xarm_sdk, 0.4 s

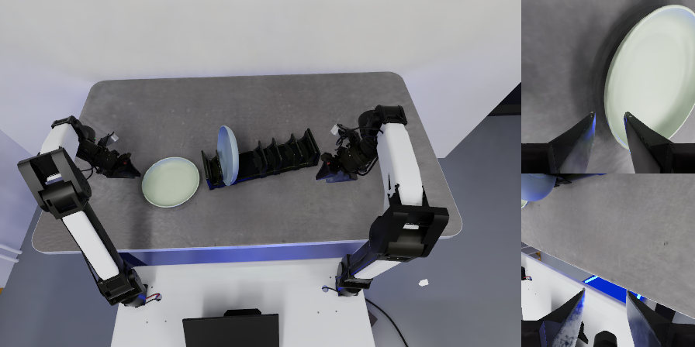R 246 -236 201, -5 57 -82, 7 -82 -57, 35. L 367 354 57, -5 -55 -83, -7 -83 55, 26. Camera -123 -50 870, 51 -2 -86, -5 -100 0
right.set_servo_cartesian([246.1, -235.9, 200.6, -145.3, 0.3, 5.1])
right.set_gripper_position(366)
left.set_servo_cartesian([367.4, 354.0, 57.1, 146.4, 0.3, -5.2])
left.set_gripper_position(266)

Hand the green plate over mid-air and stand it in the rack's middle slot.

right.set_servo_cartesian([246.2, -236.0, 200.5, -145.3, 0.3, 5.0])
right.set_gripper_position(368)
left.set_servo_cartesian([372.9, 342.9, 39.8, 146.4, 0.4, -5.1])
left.set_gripper_position(262)
